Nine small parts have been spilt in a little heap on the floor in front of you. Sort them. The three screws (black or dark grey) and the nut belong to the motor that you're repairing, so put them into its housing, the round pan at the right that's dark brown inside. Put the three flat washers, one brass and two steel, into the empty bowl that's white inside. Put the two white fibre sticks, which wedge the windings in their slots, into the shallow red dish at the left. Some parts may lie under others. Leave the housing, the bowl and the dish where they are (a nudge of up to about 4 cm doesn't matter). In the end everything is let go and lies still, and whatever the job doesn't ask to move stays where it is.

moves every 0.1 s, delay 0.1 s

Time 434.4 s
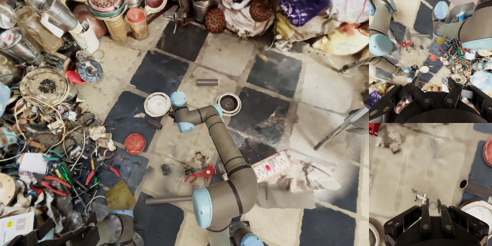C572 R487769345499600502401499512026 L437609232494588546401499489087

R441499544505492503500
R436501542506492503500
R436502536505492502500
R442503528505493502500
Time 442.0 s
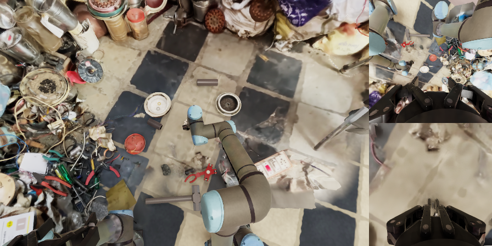C572 R511785331500600501402500479016 L437609232494588546401499489087

R500506500
R500505499
R501504499
R501504499
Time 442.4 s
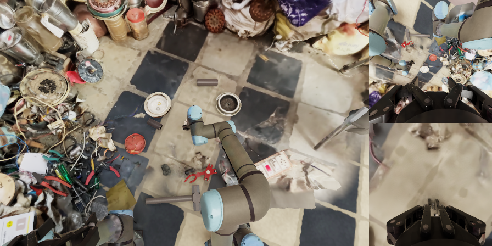C572 R511786331500600501402500479016 L437609232494588546401499489087

R500503500
R500503500
R500502500
hold
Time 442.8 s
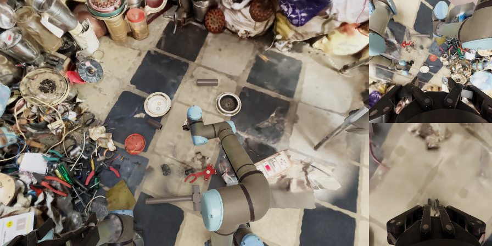C572 R511786331500600501402500479016 L437609232494588546401499489087

hold
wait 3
R500500500500500500488
R500500500500500500488
R500500500500500500488
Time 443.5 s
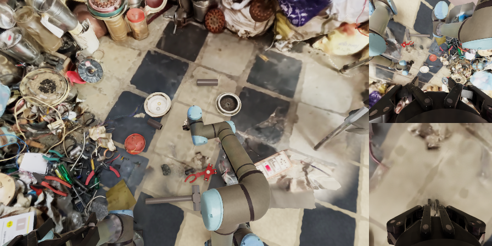C572 R511786331500600500402500479007 L437609232494588546401499489087

hold
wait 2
R500493500
R500486500
R508474505
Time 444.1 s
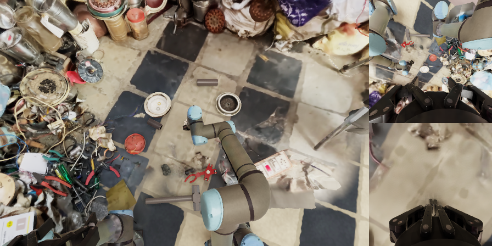C572 R511785331500600500402500479007 L437609232494588546401499489087

R516466511
R522462516
R522462516
R514475510
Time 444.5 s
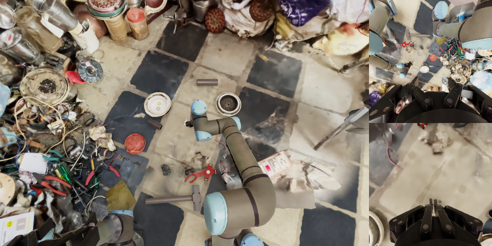C572 R517773335500600500402500479007 L437609232494588546401499489087

R506488505
R500498500
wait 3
R504498507
R517498524500501500493
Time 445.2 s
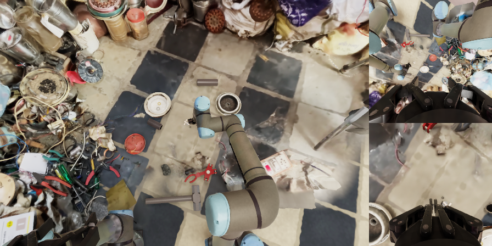C572 R519770336500600500402500479007 L437609232494588546401499489087

R537497548500502500493
R557499567499504500493
R574500577499505500493
R585502576499506500493
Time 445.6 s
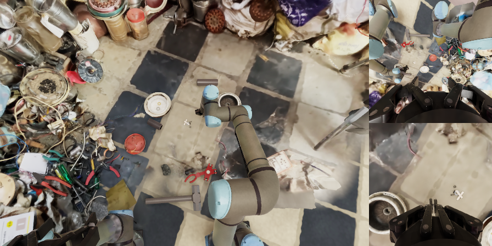C572 R536769358500600500402500483007 L437609232494588546401499489087

R590504568500505500493
R585504556500505500493
R572505541500504500493
R548505524
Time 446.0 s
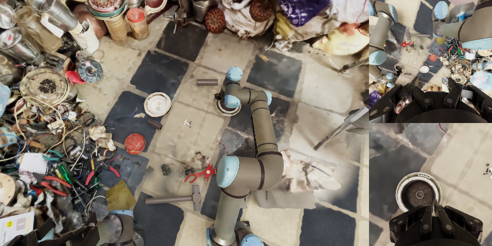C572 R567769380500600500401500489007 L437609232494588546401499489087

R522504509
R505502502
hold
hold
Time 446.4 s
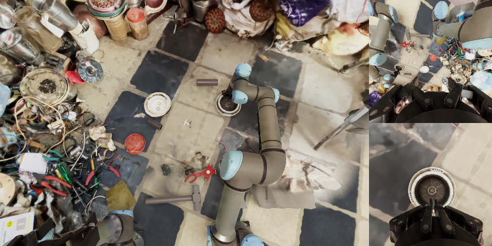C572 R572770382500600500401500490007 L437609232494588546401499489087

R500502500
R500502500
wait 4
R500512500
R501533501
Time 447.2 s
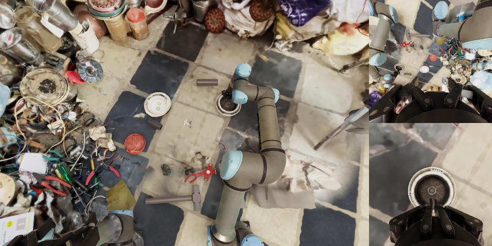C572 R572771382500600500401500490007 L437609232494588546401499489087

R501542500
R501529500
R501509499
hold
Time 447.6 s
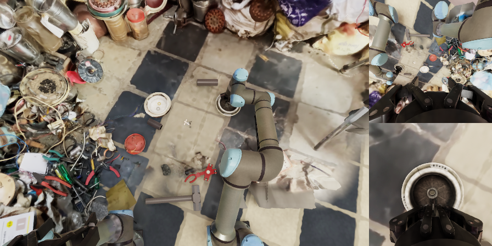C572 R572781382500600500401500490007 L437609232494588546401499489087

hold
hold
R501499500500500500514
R501499500500500500513
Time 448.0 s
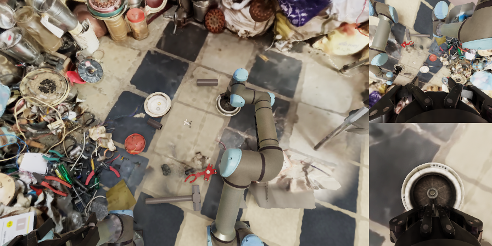C572 R572781382500600500401500490007 L437609232494588546401499489087

R500498500500500500513
R500496500
R500482500
R500468501
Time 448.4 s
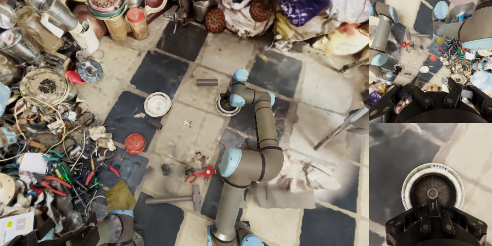C572 R572780382500600500401500490020 L437609232494588546401499489087

R489459495
R479461488
R480475488
R491488495
